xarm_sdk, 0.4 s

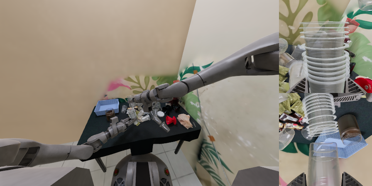R 418 87 311, 61 55 -57, -62 78 10, 55. L 393 76 128, 69 -71 -10, -60 -65 47, 56. Base. Camera -117 25 698, 86 0 -50, 0 -100 0
right.set_servo_cartesian([418.2, 87.1, 311.3, 170.0, 54.7, -150.0])
right.set_gripper_position(392)
left.set_servo_cartesian([392.7, 76.1, 127.7, 102.0, -61.4, 33.6])
left.set_gripper_position(400)
base.move(0.0, 0.0, 0.0)

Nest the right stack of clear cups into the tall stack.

right.set_servo_cartesian([445.1, 126.9, 287.4, 176.0, 59.9, -135.0])
right.set_gripper_position(383)
left.set_servo_cartesian([392.7, 76.4, 127.6, 102.1, -61.4, 33.6])
left.set_gripper_position(391)
base.move(-0.2, -0.2, 0.0)
